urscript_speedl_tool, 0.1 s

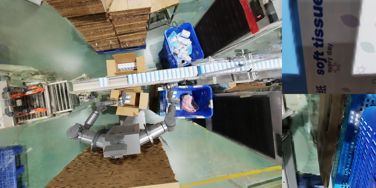R 304 1220 121, -2 100 1, 99 2 11, 77. L -270 1407 17, 1 100 8, -10 8 -99, 55. Camera 1592, 0 100 4, 100 0 0

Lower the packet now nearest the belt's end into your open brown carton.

speedl(in_tool([0.000, 0.000, 0.000, 0.00, 0.00, 0.00]), a=5) # right
rq_move(51) # right
speedl(in_tool([0.002, -0.009, -0.001, 0.00, 0.00, 0.00]), a=5) # left
rq_move(138) # left
